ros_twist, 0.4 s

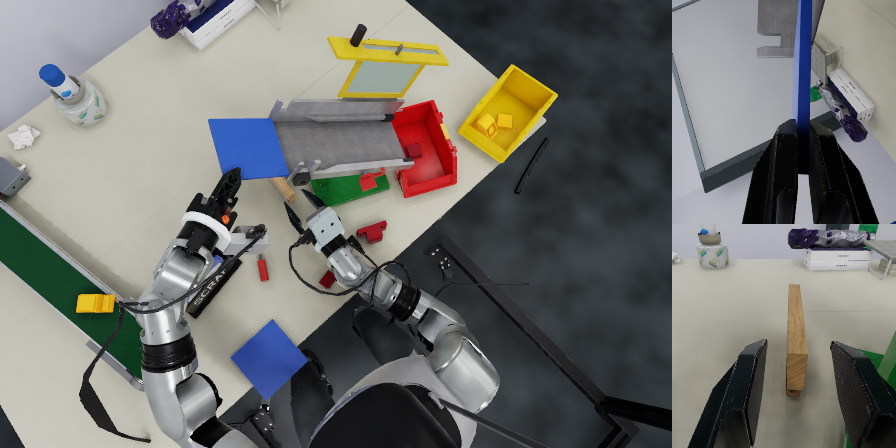R 377 -123 85, 100 3 -2, 3 -100 0, 37. L 410 -52 251, 55 -78 -29, 16 44 -88, 6. Camera 136 -33 823, 21 -16 -96, -60 -80 0

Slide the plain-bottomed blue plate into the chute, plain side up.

right_twist: {linear: {x: 0.000, y: 0.000, z: 0.000}, angular: {x: 0.00, y: 0.00, z: 0.00}}
right_gripper: {position: 0.038}
left_twist: {linear: {x: -0.007, y: -0.024, z: -0.015}, angular: {x: 0.00, y: 0.00, z: 0.00}}
left_gripper: {position: 0.000}
